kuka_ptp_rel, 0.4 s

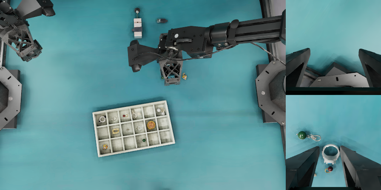R joints -15 20 20 0 51 -18, 95 -95 13, -1 -2 -100, 100 7 -1, 25. L joints 43 -22 49 0 64 7, 139 314 109, -1 1 -100, -81 -59 0, 63. Camera -152 -8 794, 20 0 -98, -2 -100 0

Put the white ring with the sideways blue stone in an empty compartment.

R: PTP_REL {A1 -0.08, A2 -0.56, A3 -0.91, A4 -0.04, A5 1.45, A6 -0.02}
R: GRIP(12.5)
L: GRIP(63.5)
